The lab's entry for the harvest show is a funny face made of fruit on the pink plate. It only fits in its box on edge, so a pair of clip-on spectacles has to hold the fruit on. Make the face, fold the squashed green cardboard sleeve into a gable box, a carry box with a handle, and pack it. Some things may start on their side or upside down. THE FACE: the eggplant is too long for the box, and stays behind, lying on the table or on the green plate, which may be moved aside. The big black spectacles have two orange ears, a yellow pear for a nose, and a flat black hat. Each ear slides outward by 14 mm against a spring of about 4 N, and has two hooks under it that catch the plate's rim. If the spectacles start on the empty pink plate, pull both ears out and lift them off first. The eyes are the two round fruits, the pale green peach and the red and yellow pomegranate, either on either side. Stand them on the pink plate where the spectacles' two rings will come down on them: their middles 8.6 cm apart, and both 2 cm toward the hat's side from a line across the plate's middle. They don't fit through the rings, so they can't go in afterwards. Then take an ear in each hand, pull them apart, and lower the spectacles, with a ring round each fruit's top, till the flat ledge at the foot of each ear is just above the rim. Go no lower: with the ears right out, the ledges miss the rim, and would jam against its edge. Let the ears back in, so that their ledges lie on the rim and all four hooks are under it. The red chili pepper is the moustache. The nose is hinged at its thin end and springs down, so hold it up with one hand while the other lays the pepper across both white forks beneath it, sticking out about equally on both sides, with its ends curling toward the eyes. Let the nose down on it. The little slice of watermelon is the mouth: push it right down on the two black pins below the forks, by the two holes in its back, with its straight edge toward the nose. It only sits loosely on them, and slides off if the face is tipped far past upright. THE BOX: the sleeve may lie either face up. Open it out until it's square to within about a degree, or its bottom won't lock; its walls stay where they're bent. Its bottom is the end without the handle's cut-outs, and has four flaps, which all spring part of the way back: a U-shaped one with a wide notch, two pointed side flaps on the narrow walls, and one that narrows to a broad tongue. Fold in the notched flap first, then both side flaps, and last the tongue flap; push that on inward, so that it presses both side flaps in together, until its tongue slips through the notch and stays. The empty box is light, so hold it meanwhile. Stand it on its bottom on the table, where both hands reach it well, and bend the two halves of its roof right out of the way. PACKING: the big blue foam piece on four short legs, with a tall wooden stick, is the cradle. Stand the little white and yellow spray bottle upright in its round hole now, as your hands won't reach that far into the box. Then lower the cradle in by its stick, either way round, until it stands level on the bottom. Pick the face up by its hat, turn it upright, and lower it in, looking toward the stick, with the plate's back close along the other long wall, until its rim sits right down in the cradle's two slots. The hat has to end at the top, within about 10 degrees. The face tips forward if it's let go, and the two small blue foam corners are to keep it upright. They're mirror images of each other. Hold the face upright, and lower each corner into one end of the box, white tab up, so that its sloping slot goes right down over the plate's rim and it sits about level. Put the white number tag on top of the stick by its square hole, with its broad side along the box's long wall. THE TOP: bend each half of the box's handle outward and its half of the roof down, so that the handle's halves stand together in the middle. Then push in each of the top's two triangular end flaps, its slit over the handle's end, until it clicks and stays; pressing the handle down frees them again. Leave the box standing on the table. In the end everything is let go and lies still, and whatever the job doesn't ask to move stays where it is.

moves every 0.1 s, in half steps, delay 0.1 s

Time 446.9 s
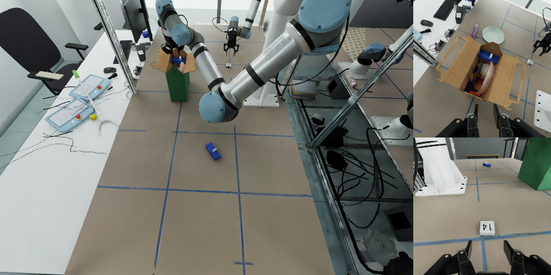C556 R559735633489564424401500514066 L460653500500592539594486533034

L510566438496474488500
L516594413494462485500
L525620388491452481500
L533642360489442477500
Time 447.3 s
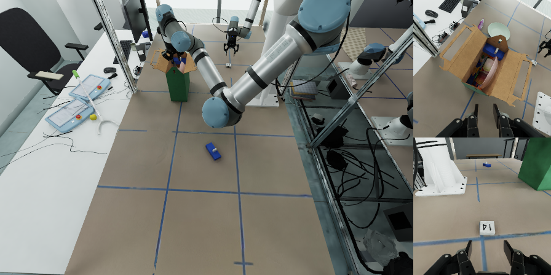C556 R559735633489564424401500514066 L460660493500593537589483542034

L546656336487432476500
L560668316484424474500
L575672298482418472500
L563630344485436480500
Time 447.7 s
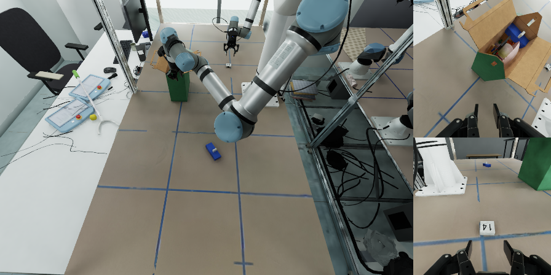C556 R559735633489564424401500514066 L465681471500595531569477569034

L574628334485432480500
L587624323483428480500
L604630302481418478500
L587600341485434482500
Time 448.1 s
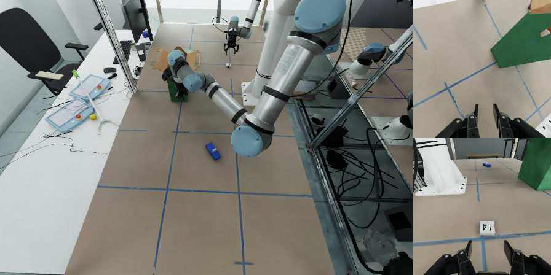C556 R559735633489564424401500514066 L473696452501597525546478586034

L598596331483430482500
L609588326484428484500
L624586311480422485500
L635580304480418485500
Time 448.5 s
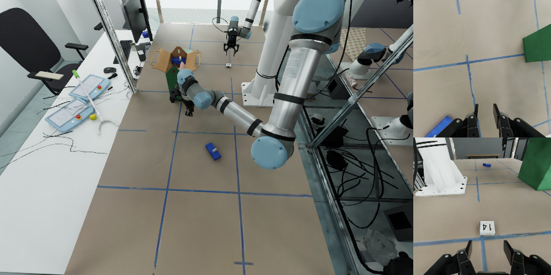C556 R559735633489564424401500514066 L485708430502598518516482597034

L639568307478418485500
L636554318480422487500
L629540335481428491500
L618528357483436492500
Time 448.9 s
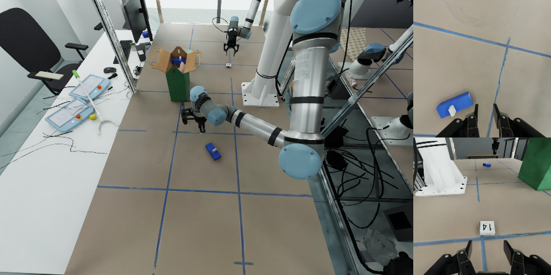C556 R559735633489564424401500514066 L501718406503599510481491598034

L601518379485446494500
L582510406487456496500
L560504435492468497500
L539500460496480499500
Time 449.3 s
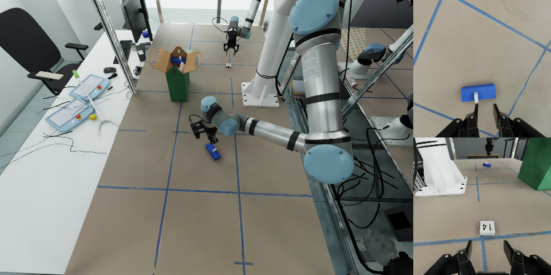C556 R559735633489564424401500514066 L513721390504600504458498591034

L522498481498490500500
L511498492
L506498501
L503498504
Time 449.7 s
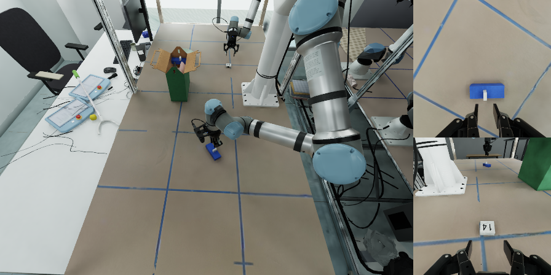C556 R559735633489564424401500514066 L517721386505600502452500588034

L501498506
L501498506
L501498506
L501498506
L501498506
L501500504
hold
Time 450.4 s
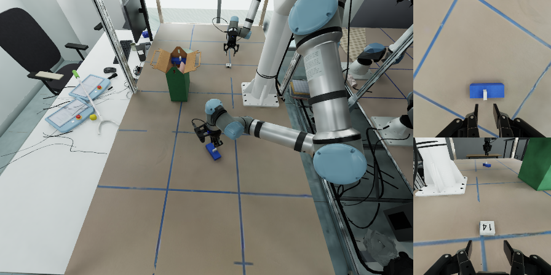C556 R559735633489564424401500514066 L517721386504600502452500588034

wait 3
L500512500
L502524502
L504536501
L505544503
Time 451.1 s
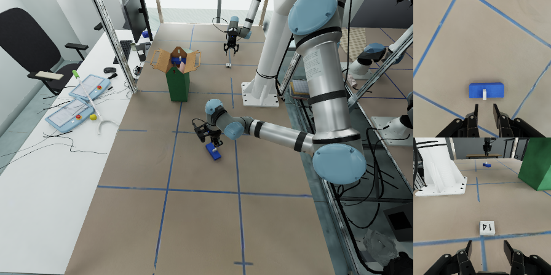C556 R559735633489564424401500514066 L517722386504600503453500588034

L505548503500498498500
L505548503
L505550503
L505550503
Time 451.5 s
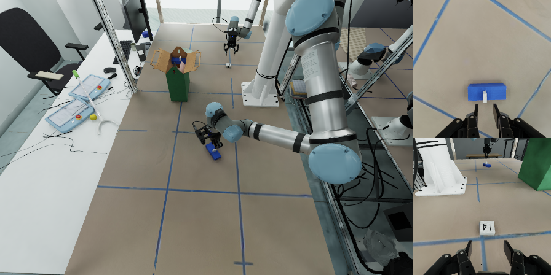C556 R559735633489564424401500514066 L518728387505600503452500588034

L504538501
L502540502
L502540502
L502544502
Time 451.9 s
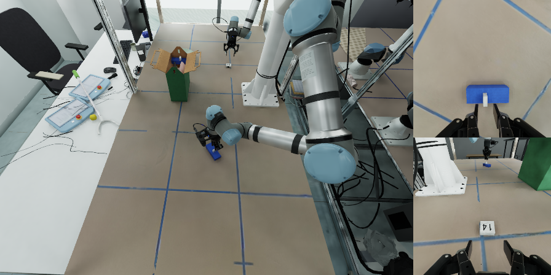C556 R559735633489564424401500514066 L519732387505600503452500588034

L502548502
L502542500
L500534500
L500526500
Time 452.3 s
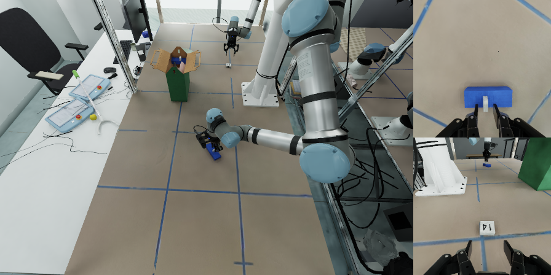C556 R559735633489564424401500514066 L519737387505600503452500588034

L500518500500498500466
L500510500500498500466
L500506500500500500466
hold
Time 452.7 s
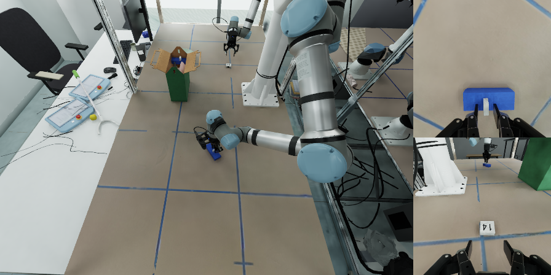C556 R559735633489564424401500514066 L519739388505600503451500587027

L500502498500500500479
L500502498500500500490
L500502498500500500490
L500502498500500500490
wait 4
L500466498
L500432498
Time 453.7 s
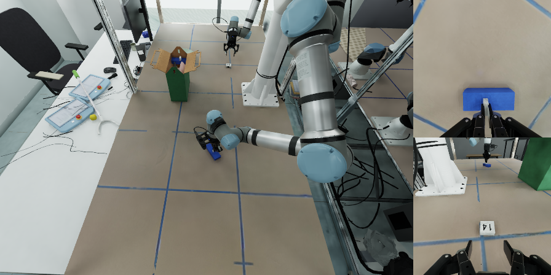C556 R559735633489564424401500514066 L519739388505600503452500588010

L500398498
L500374498
L500398498
L500428500
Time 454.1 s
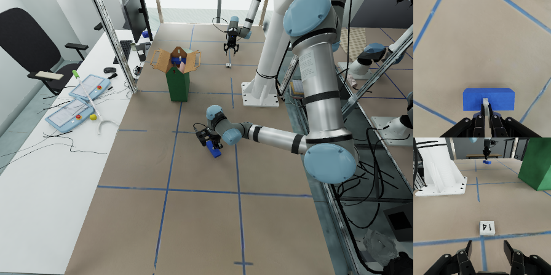C556 R559735633489564424401500514066 L519729388505600503452500588010

L502458500
L502478500
L500490498
L500496498
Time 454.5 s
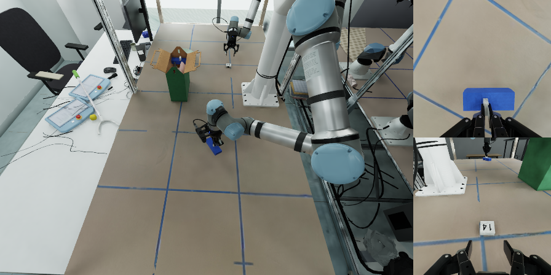C556 R559735633489564424401500514066 L519723388505600503452500588010

hold
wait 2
L485466526500494500490
L471432554498486500490
L459400582500480500490
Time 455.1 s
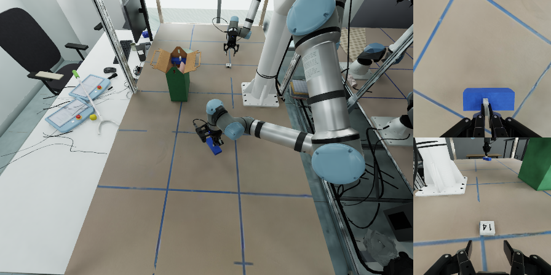C556 R559735633489564424401500514066 L518721389505600503451500587010

L449380600500476500490
L446368608500474500490
L457396585500480500490
L457394587500480500490
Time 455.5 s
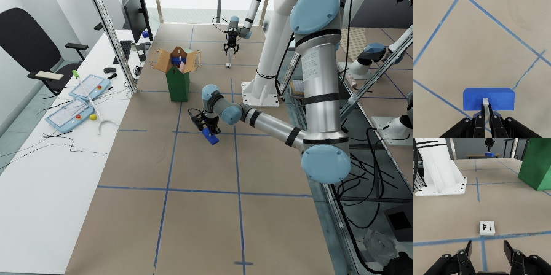C556 R559735633489564424401500514066 L513709399505600503443500582010

L456390589500480500490
L451380598500478502490
L446370606500476502490
L445364611500474502490
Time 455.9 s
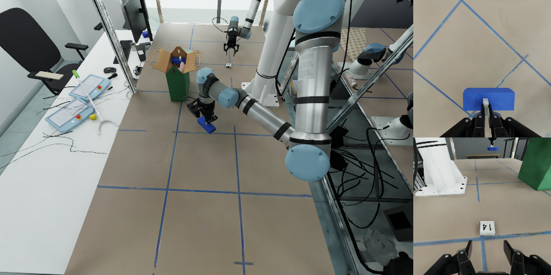C556 R559735633489564424401500514066 L507696410504600503436500577010

L457396587500480500490
L457394587500480500490
L456390589500478500490
L451380598500476500490
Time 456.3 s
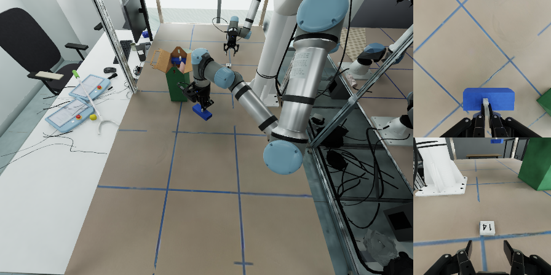C556 R559735633489564424401500514066 L501682421504600503429500571010

L448370606500474500490
L445364611500474500490
L457396587500480500490
L457394587500480500490
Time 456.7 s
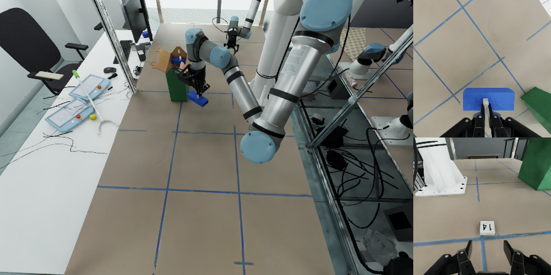C556 R559735633489564424401500514066 L495667433503600504423500563010

L456392589500480500490
L451380598500476500490
L460404578500482500490
L471432556500486500490
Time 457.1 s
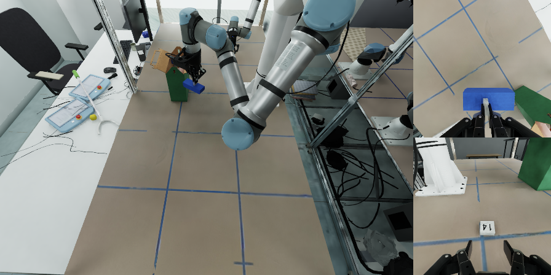C556 R559735633489564424401500514066 L489652446503600504417500556010

L484460532500492500490
L492480515
L495490507
L498496502
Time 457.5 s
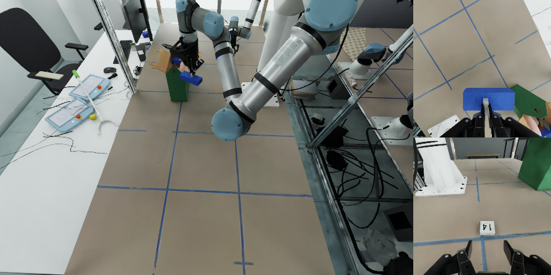C556 R559735633489564424401500514066 L487648449503600504415500553010

L498498502
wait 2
L491500509500498500490
L470506534498492500490
L443516570498482500490
L413526615498472500490
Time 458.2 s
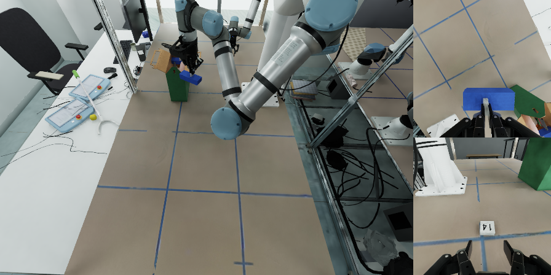C556 R559735633489564424401500514066 L485648452503600504414500551010

L389536659498462500490
L372542697500452500490
L369546726500446500490
L400536683500458500490
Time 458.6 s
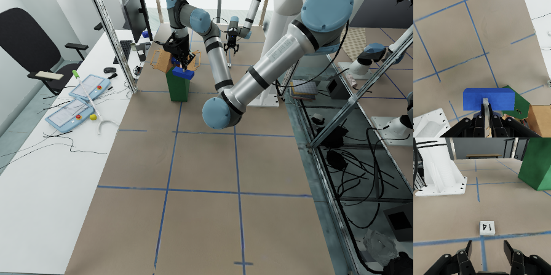C556 R559735633489564424401500514066 L473651468502600504408501539010

L409534690500456500490
L421532690502458500490
L430532693502458500490
L440528680502460500490
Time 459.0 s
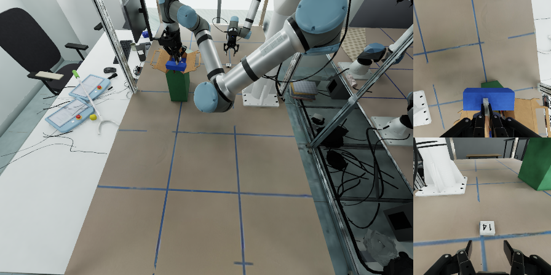C556 R559735633489564424401500514066 L461656491501600504402501520010

L457522643502470500490
L473514597502480500490
L486508558500488500490
L494504531500494502490
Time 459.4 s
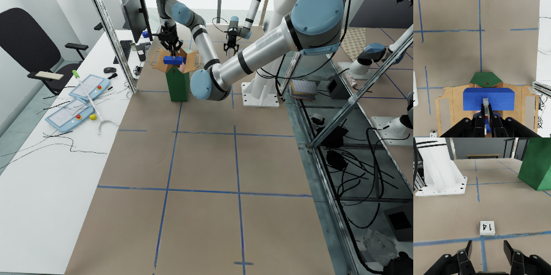C556 R559735633489564424401500514066 L455659509501600505400501507010

L498502516
L499502508
L501502506
hold
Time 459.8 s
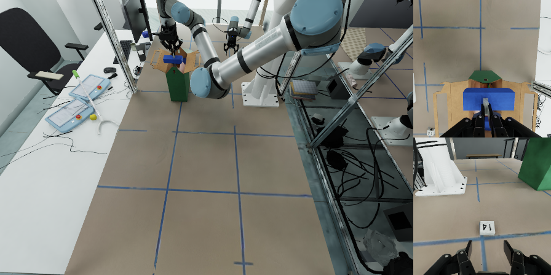C556 R559735633489564424401500514066 L455659511500600505400500505010

hold
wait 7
L500512498
L499524496
L501536496
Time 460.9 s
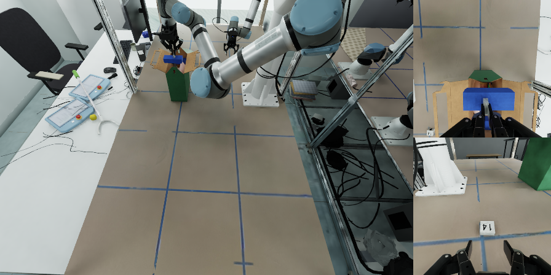C556 R559735633489564424401500514066 L455659512500600505400500505010

L501546494500498498490
L503550492
L503546494
L501546494
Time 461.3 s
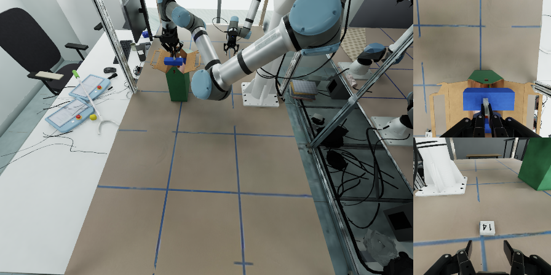C556 R559735633489564424401500514066 L455664512500600505400500505010

L501548494
L499550496
L499552496
L499552496
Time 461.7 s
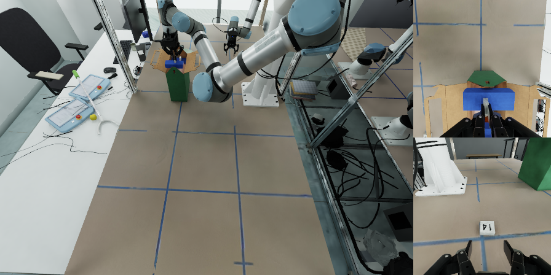C556 R559735633489564424401500514066 L455670512500600506400500504010

L499548496
L499546494
L499544494
L499540494
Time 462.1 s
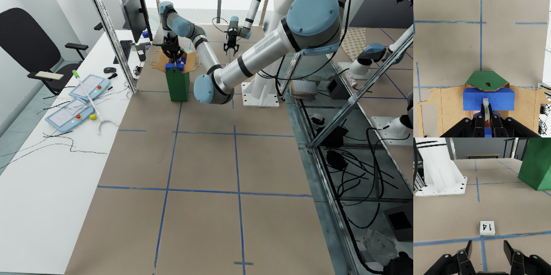C556 R559735633489564424401500514066 L455674512500600506400500504010

L499538494
L499534494
L501532494
L501530494
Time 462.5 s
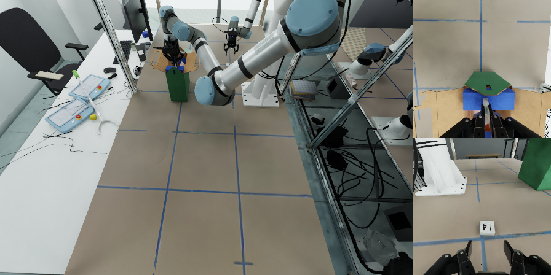C556 R559735633489564424401500514066 L455678511500600506400500504010

L501528494
L499524494
L499522494
L499520494
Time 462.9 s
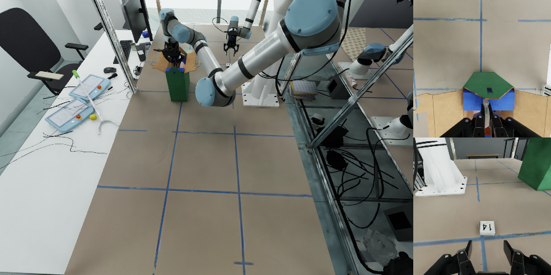C556 R559735633489564424401500514066 L455681511500600506400500504010

L499520494
L499518494
L499516494
L499516494
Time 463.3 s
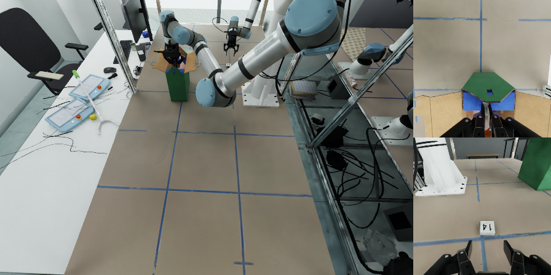C556 R559735633489564424401500514066 L455683511500600506400500504010

L499514494
L499514496
L499514496
L499512496
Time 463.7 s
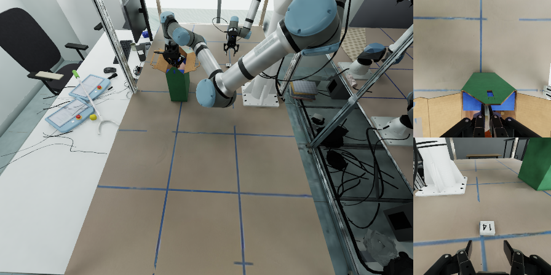C556 R559735633489564424401500514066 L455684511500600506400500504010

L499512494
L499512494
L501512494
L501514494
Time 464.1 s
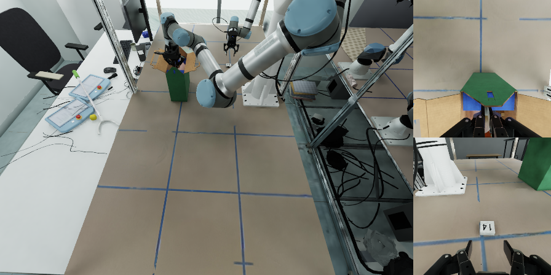C556 R559735633489564424401500514066 L455685511500600506400500504010

L501514496
L499512496
L499510496
L499508496
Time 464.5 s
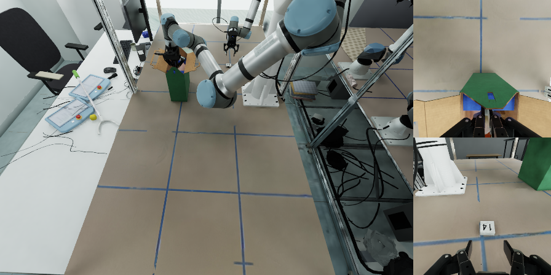C556 R559735633489564424401500514066 L455686511500600506400500504010

L499506496
L499506496
L499504496
L499502496
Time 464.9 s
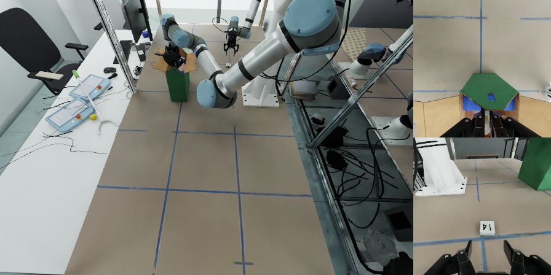C556 R559735633489564424401500514066 L455687511501600505400500504010

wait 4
L500500500
L500502500
L500504500
L500506502
L500508502
L500508502
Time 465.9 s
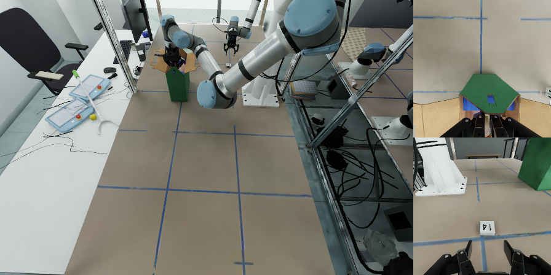C556 R559735633489564424401500514066 L455688510501600505400501504010

L500510502
L500510502
L500510502
L500510502
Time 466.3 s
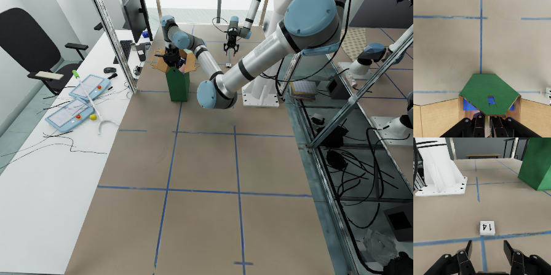C556 R559735633489564424401500514066 L455688510501600505400500504010

L502510502
L502510502
L502510502
L500510502
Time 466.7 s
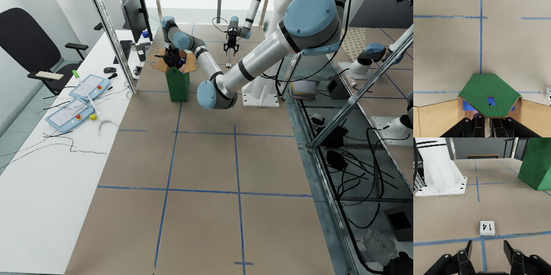C556 R559735633489564424401500514066 L455689510501600505400500504010

L500510502
L500510502
L500510502
L500510502
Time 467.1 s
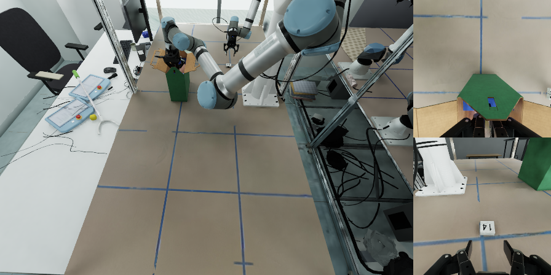C556 R559735633489564424401500514066 L455690510501600505400500504010

L500510502
L500510502
L502510502
L502510502
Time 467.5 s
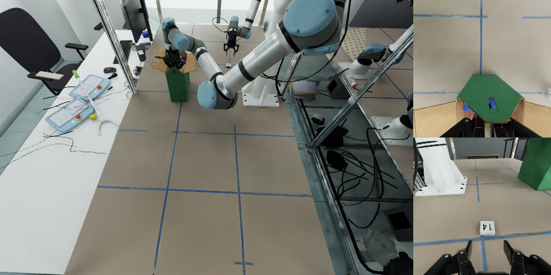C556 R559735633489564424401500514066 L455691510501600505400500504010

L502510500
L500510500
L500508502
L500500500
